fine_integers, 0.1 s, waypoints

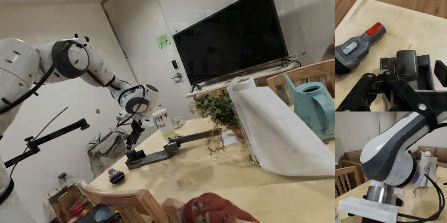R 468 513 106, -45 56 -70, 79 61 -2, 62. Camera 163 -553 433, 47 86 -22, 76 -52 -39
46824,51297,10590,-10553,-21316,-4173,6172

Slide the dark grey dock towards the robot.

45584,52141,7590,-10394,-21610,-4238,6185
